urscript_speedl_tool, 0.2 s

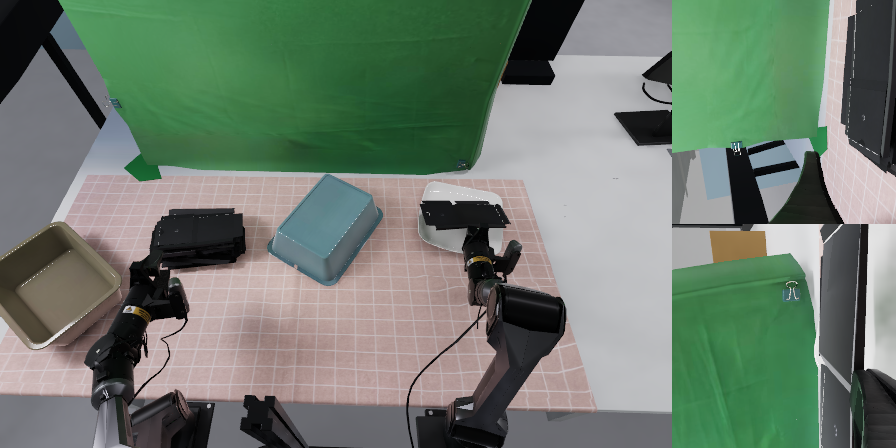R 356 836 546, 15 31 94, -5 95 -31, 1. L -372 730 388, 0 29 96, -2 96 -29, 51. Camera 941, 0 83 56, 100 0 0

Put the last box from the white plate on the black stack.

speedl(in_tool([-0.002, -0.002, -0.003, 0.00, 0.00, 0.00]), a=5) # right
rq_move(255) # right
speedl(in_tool([0.000, 0.000, 0.000, 0.00, 0.00, 0.00]), a=5) # left
rq_move(128) # left
